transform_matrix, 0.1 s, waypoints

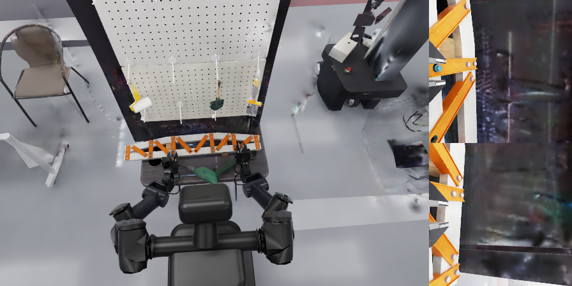R 607 -209 89, 98 1 -21, 0 -100 -1, 19. L 574 186 86, 96 -8 -26, -7 -100 2, 19. Camera -129 -26 1452, 49 -2 -87, -5 -100 -1
right matrix: 0.206 0.003 0.979 0.607 -0.011 -1.000 0.005 -0.209 0.978 -0.012 -0.206 0.089; gripper: 0.019
left matrix: 0.257 -0.073 0.964 0.574 0.005 -0.997 -0.077 0.186 0.966 0.024 -0.256 0.086; gripper: 0.019

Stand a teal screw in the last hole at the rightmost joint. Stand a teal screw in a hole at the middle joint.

right matrix: 0.296 -0.069 0.953 0.602 -0.035 -0.997 -0.062 -0.209 0.955 -0.015 -0.297 0.099; gripper: 0.020
left matrix: 0.330 -0.181 0.927 0.575 -0.042 -0.983 -0.177 0.189 0.943 0.019 -0.332 0.096; gripper: 0.020
